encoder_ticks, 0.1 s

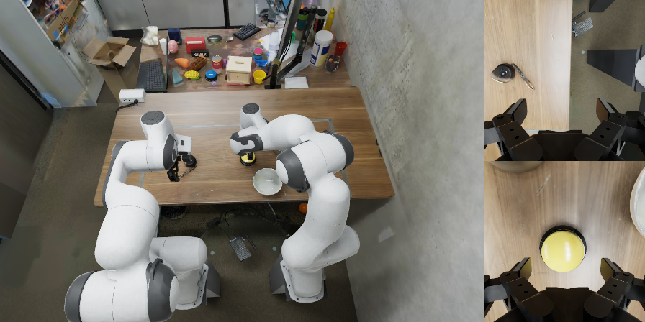R joints 10 20 10 -124 -5 144 69, 531 -51 92, 1 1 -100, -100 0 -1, 85. L joints 0 -39 0 -153 0 113 45, 334 249 297, -1 -1 -100, -100 0 1, 85. Camera -178 4 1250, 49 -1 -87, -5 -100 -1
2167,2273,2161,635,1986,3687,2837,85,2049,1600,2048,304,2044,3337,2558,85

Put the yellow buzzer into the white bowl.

2175,2310,2152,645,1978,3714,2843,85,2049,1600,2048,304,2044,3337,2558,85
